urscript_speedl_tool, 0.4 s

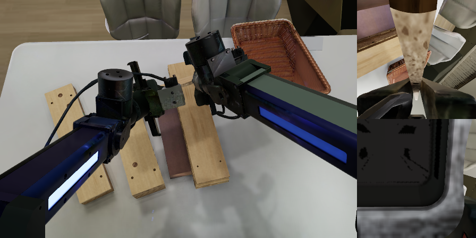R 40 543 349, -19 77 61, -27 -64 72, 50. L -38 562 315, 48 58 66, -26 -62 74, 8. Camera 800, 0 92 39, 100 0 0

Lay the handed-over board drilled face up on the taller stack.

speedl(in_tool([0.000, 0.003, -0.001, 0.00, 0.00, -0.01]), a=5) # right
rq_move(22) # right
speedl(in_tool([0.001, -0.001, 0.001, 0.00, 0.00, -0.01]), a=5) # left
rq_move(255) # left
